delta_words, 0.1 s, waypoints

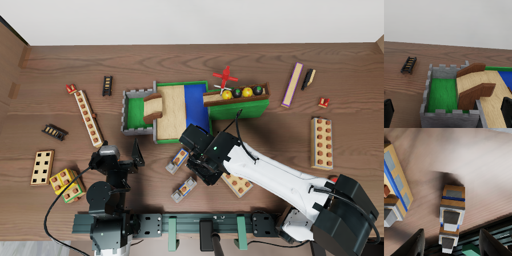R 12 701 101, -23 97 -12, 74 10 -67, 44. L -227 623 180, -5 14 99, 100 -6 6, 91. Camera 806, -2 94 34, 100 2 0

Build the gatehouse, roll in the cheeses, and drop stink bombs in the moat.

R left 17 down 5 near 7 tipnear 1 cw 2 close 1
